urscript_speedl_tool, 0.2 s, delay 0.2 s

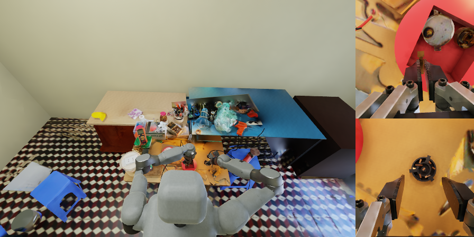R 294 1273 634, -20 91 38, 89 0 46, 49. L 92 1246 588, 0 100 0, 83 0 56, 5. Camera 1317, 0 72 69, 100 -1 0

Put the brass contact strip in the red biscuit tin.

speedl(in_tool([0.000, 0.000, 0.000, 0.00, 0.00, 0.00]), a=5) # right
rq_move(132) # right
speedl(in_tool([0.000, -0.004, 0.003, 0.00, 0.00, 0.00]), a=5) # left
rq_move(255) # left
